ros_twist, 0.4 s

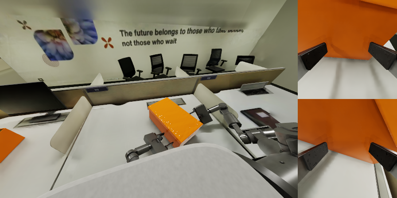R 425 -507 78, 6 90 -42, 74 24 62, 92. L 318 -226 76, 23 -90 -37, -94 -31 16, 93. Base. Head -14 40. Camera 58 -17 756, 74 -19 -65, -26 -96 -2

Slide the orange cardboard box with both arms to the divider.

right_twist: {linear: {x: -0.006, y: 0.028, z: 0.005}, angular: {x: -0.01, y: -0.01, z: -0.01}}
right_gripper: {position: 0.093}
left_twist: {linear: {x: 0.013, y: -0.025, z: 0.007}, angular: {x: 0.02, y: 0.01, z: 0.00}}
left_gripper: {position: 0.094}
cmd_vel: {linear: {x: 0.000, y: 0.000}, angular: {z: 0.000}}
head: {pan: 0.00, tilt: 0.00}
